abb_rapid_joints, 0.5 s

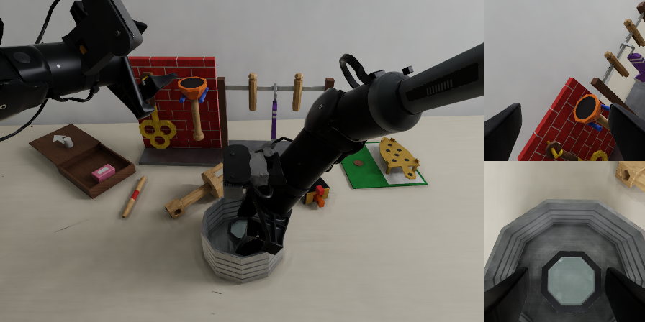R joints 26 123 -74 44 42 -93, 339 -18 51, 1 50 -86, 100 -4 -1, 66. L joints -15 99 -61 44 -27 9, 478 112 279, 83 -52 -21, -49 -50 -71, 77. Camera 5 -20 452, 78 1 -62, 0 -100 -2
T_ROB_R: MoveAbsJ [25.7,123.1,-74.1,43.8,42.4,-92.6], vmax, fine, tool0;
T_ROB_R: g_MoveTo 66.1;
T_ROB_L: MoveAbsJ [-14.5,98.8,-61.3,44.0,-26.6,8.9], vmax, fine, tool0;
T_ROB_L: g_MoveTo 77.0;

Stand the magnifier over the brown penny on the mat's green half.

T_ROB_R: MoveAbsJ [25.7,123.1,-74.1,43.8,41.8,-92.6], vmax, fine, tool0;
T_ROB_R: g_MoveTo 60.8;
T_ROB_L: g_MoveTo 78.0;
